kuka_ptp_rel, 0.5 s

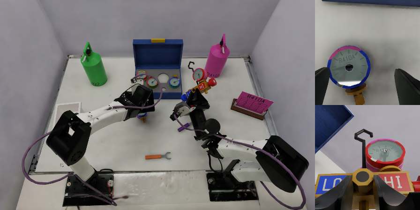R joints 44 72 18 70 30 -61, 314 -148 241, 94 24 23, -3 -63 77, 22. L joints -41 96 61 -16 -22 -35, 347 77 84, 69 -10 -72, 1 -99 14, 71. Camera -173 20 939, 52 -1 -85, -2 -100 0

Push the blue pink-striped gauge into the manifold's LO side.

R: GRIP(0.0)
L: PTP_REL {A1 0.55, A2 10.30, A3 18.73, A4 -25.70, A5 -0.62, A6 -26.00}
L: GRIP(70.6)
